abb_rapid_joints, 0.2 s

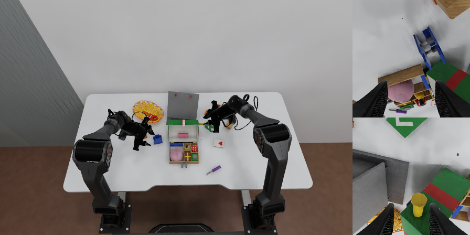R joints 14 114 -80 39 48 75, 413 -105 113, 17 50 -85, -98 0 -19, 31. L joints -4 100 -57 -38 49 -52, 315 172 104, 5 -45 -89, 94 -27 19, 50. Camera -156 42 1027, 54 0 -84, 1 -100 0
T_ROB_R: MoveAbsJ [14.0,113.5,-79.5,39.4,47.5,74.5], vmax, fine, tool0;
T_ROB_R: g_MoveTo 30.7;
T_ROB_L: MoveAbsJ [-3.8,100.1,-56.5,-37.7,49.4,-52.0], vmax, fine, tool0;
T_ROB_L: g_MoveTo 49.8;

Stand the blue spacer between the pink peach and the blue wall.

T_ROB_R: MoveAbsJ [14.0,113.3,-80.0,38.5,49.5,75.8], vmax, fine, tool0;
T_ROB_R: g_MoveTo 30.6;
T_ROB_L: MoveAbsJ [3.4,107.2,-55.0,-56.4,51.1,-47.7], vmax, fine, tool0;
T_ROB_L: g_MoveTo 50.8;
